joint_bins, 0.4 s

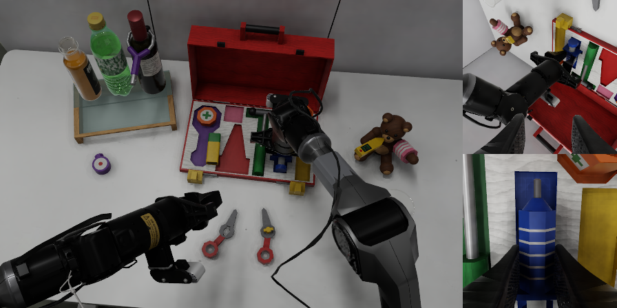R joints 28 136 -107 -10 57 33, 460 -90 32, 23 -1 -97, -2 -100 1, 24. L joints -57 68 -49 26 24 97, 240 41 265, 60 -54 -60, 4 77 -64, 34. Camera 4 -22 954, 42 4 -91, 10 -99 0

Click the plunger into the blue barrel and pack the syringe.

128 128 129 128 127 129 0 128 128 128 128 128 128 87
